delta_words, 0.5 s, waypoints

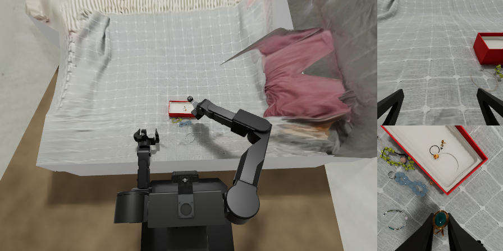R 67 1129 542, -18 97 19, 70 -1 71, 18. L -239 1160 442, -2 34 94, 100 0 2, 99. Camera 1235, 1 93 38, 100 -1 0

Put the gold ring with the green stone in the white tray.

R left 35 down 12 away 55 tipnear 2 ccw 1 tipright 2 close 4 L left 2 down 1 near 1 close 1
